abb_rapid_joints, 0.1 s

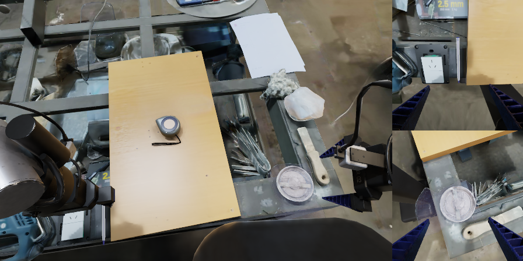R joints -1 -78 -24 -123 -109 89 -135, 277 -276 92, 11 51 -85, 98 -21 0, 103. L joints 77 113 97 -135 112 84 32, 229 289 101, 0 0 -100, 12 -99 0, 103. Camera 134 45 668, 44 -2 -90, -5 -100 0
T_ROB_R: MoveAbsJ [-1.3,-77.9,-24.4,-123.2,-108.8,89.2,-135.3], vmax, fine, tool0;
T_ROB_R: g_MoveTo 102.8;
T_ROB_L: MoveAbsJ [76.5,112.7,97.3,-134.6,112.3,84.3,31.5], vmax, fine, tool0;
T_ROB_L: g_MoveTo 102.7;

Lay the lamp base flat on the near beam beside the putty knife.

Stop;
